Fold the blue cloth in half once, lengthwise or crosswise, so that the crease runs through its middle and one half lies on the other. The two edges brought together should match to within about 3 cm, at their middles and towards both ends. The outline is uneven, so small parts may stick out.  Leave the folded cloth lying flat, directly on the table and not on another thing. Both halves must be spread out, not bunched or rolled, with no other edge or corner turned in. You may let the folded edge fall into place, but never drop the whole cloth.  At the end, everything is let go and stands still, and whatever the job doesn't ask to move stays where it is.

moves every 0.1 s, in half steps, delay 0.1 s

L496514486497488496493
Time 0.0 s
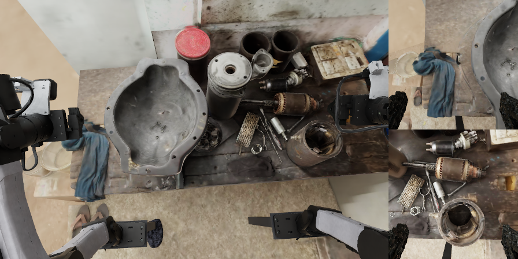C571 R596643315494588546600503507094 L419640303496587549600500508094

L494526474496476491493
L489550449492452485483
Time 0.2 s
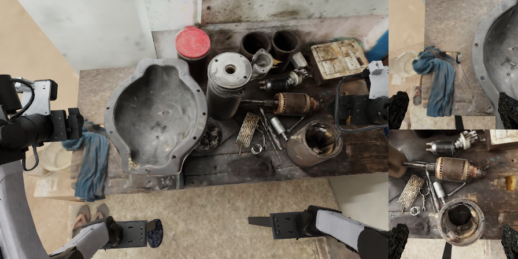C571 R596643315494588546600503507094 L419642302496588547600499510090

L484556432494434481486
L478564422497420480479
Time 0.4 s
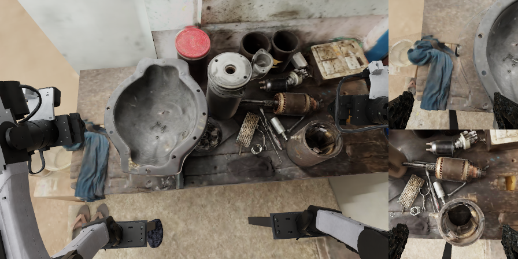C571 R596643315494588546600503507094 L420648298496591542598495519078

L474568427497414480486
L473576436496412478480
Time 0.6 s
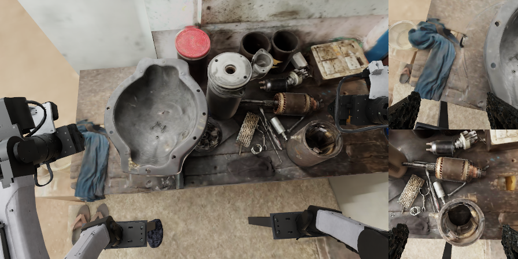C571 R596643315494588546600503507094 L419655291493592538592491538065

L472580442495410477486
L474584447494410478479
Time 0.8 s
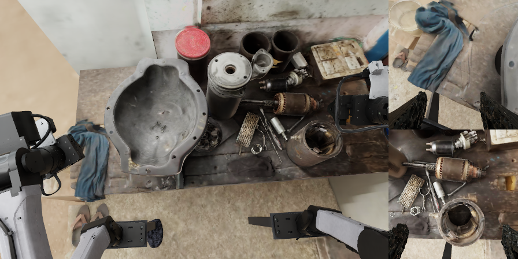C571 R596643315494588546600503507094 L417662286492594533582488556052

L478586449494410478486
L480588453495410479493
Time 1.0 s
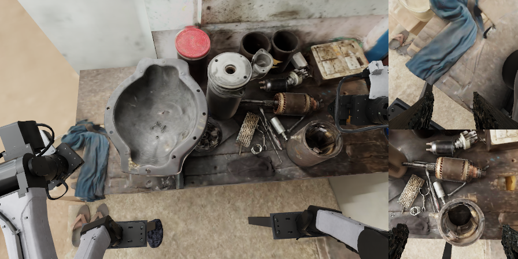C571 R596643315494588546600503507094 L416670281492596526567486573038

L481590456494410481500
L483592461494410481500
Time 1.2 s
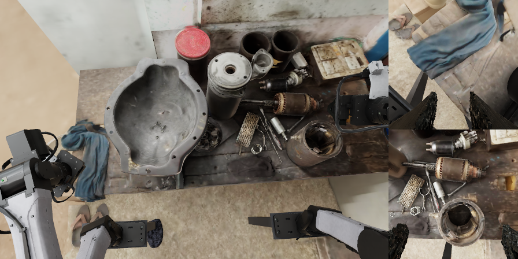C571 R596643315494588546600503507094 L415681276493598519543485589035

L483592464494410481500
L482584470495418484500
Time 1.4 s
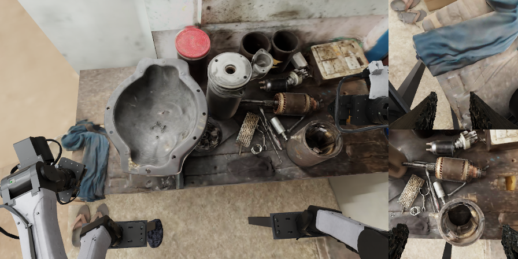C571 R596643315494588546600503507094 L414687273494599515528487595035

L486576476495426484500
L489556487496442486500
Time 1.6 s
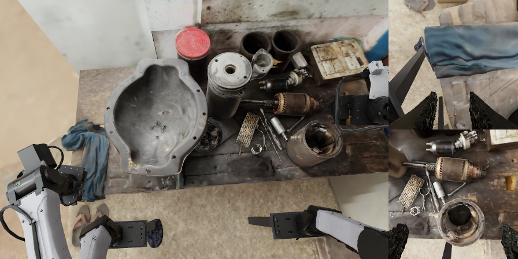C571 R596643315494588546600503507094 L413695270496599512507489599035

L495544493497456489500
L498524499499472493500
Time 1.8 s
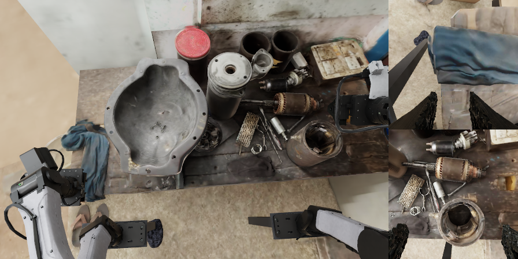C571 R596643315494588546600503507094 L412699269497600509493490599035

L501512498500482496500
L502504496500488496500
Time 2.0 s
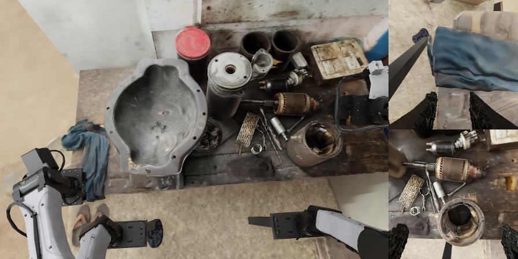C571 R596643315494588546600503507094 L412701269497599510487490599035

L504504493498492495500
L506504489498494495500
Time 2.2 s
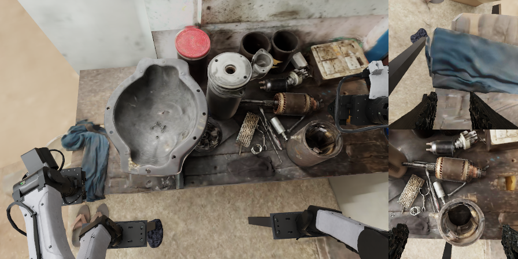C571 R596643315494588546600503507094 L411701270496599510485489598035

L508504489497496494500
L507504490497498494500
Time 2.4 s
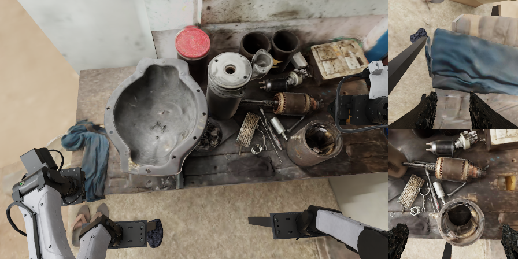C571 R596643315494588546600503507094 L411701269497599510484489598035

L507502495
L506502494
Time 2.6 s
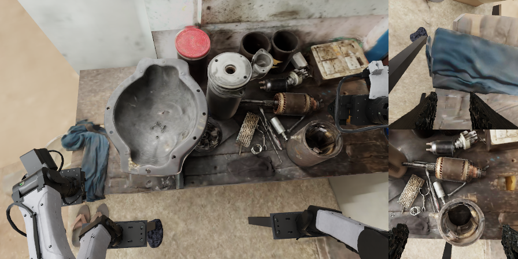C571 R596643315494588546600503507094 L411701269497599511483489598035

L506500494
L505500496
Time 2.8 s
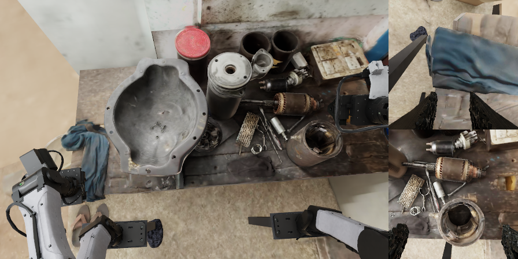C571 R596643315494588546600503507094 L411701269498599511483489598035

L503500495
L503500495
L503500495
L503500495
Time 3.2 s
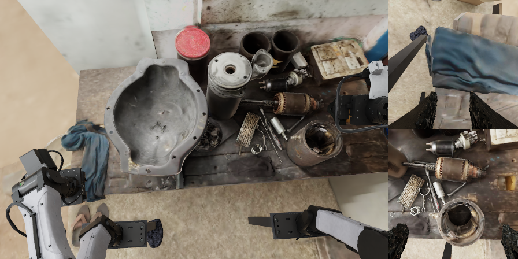C571 R596643315494588546600503507094 L411702269498599511483489598035

L502500496
hold
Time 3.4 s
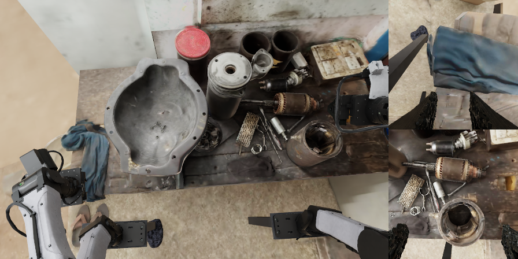C571 R596643315494588546600503507094 L412702269498599510483490598035

hold
hold
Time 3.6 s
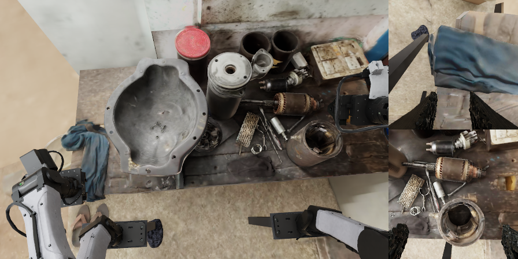C571 R596643315494588546600503507094 L412702269499600510483490598035

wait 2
L504520493
L509540484
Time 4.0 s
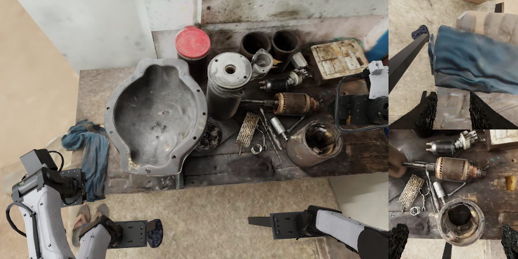C571 R596643315494588546600503507094 L412702269499600509483491598035

L507556483501502503500
L496550498508504507500
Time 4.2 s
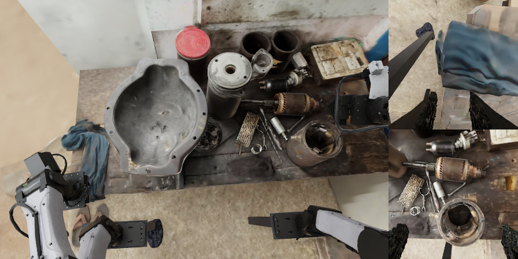C571 R596643315494588546600503507094 L414706265502600505482495598035

L485536515514506512500
L480520524516506513500
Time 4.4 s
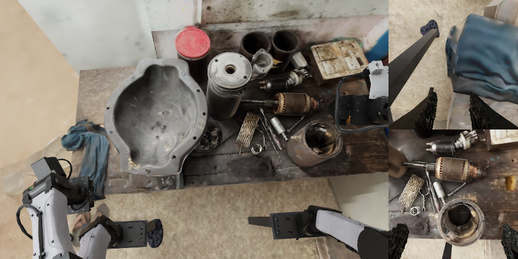C571 R596643315494588546600503507094 L416711263503600503482497598035

L480516524514506512500
L480514524512504511500
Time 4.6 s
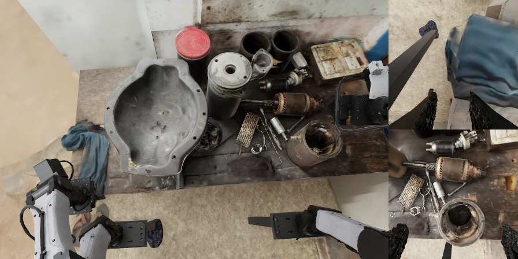C571 R596643315494588546600503507094 L416713263503600505483496598035

L485518519511504508500
L486520517510504507500
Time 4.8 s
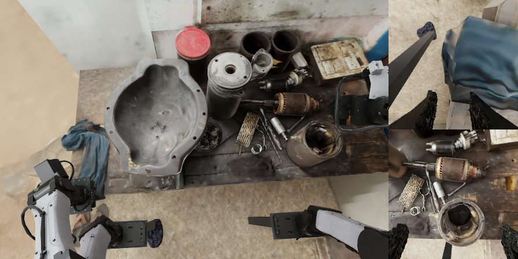C571 R596643315494588546600503507094 L415714263502600506483494598035

L487520516510504507500
L486520517508504507500
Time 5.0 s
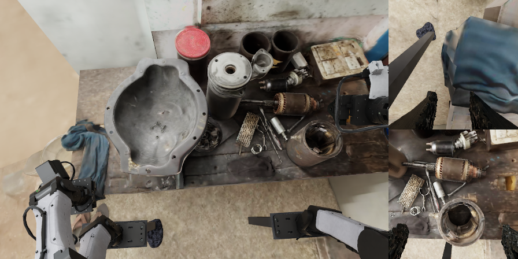C571 R596643315494588546600503507094 L415715263501600506483494598035

L486518517508504507500
L486512517508504507465
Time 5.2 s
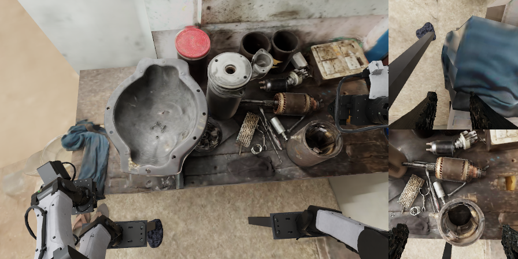C571 R596643315494588546600503507094 L415717263502600506484494598035

L487506516510504507465
L490506510506502506487
